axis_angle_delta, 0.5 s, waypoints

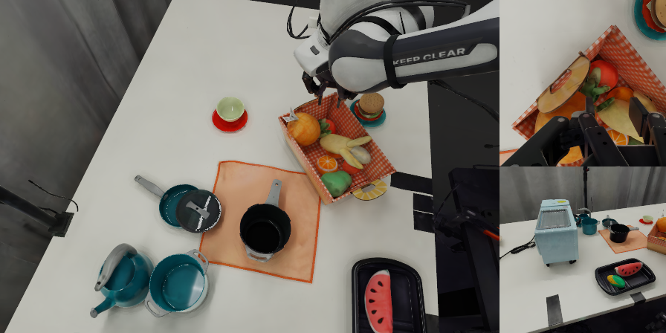R 539 -374 156, -11 -5 -99, -97 23 10, 40. Camera 703 135 775, 3 -46 -89, -100 -6 0

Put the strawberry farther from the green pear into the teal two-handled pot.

position: -2.1 1.8 -2.2; rotation: -0.56 -0.52 -0.64 20.4; gripper: 4.0
